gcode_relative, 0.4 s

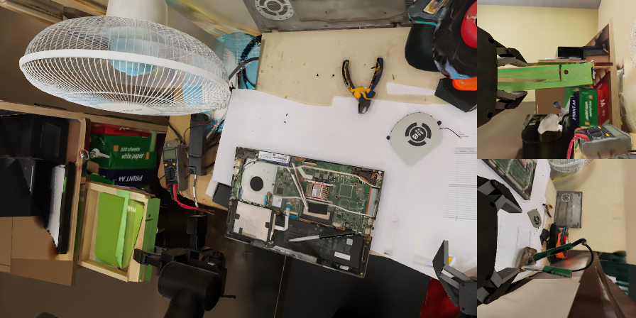R 247 -223 104, 94 17 -29, 19 -98 2, 107. L -2 487 3, -5 100 -5, 0 -5 -100, 56. Camera 325 -144 855, -5 44 -90, 18 -88 -44

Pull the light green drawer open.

T2 G91 G1 X-0.5 Y0.0 Z0.0 A0.0 B0.0 C0.0 S20.7
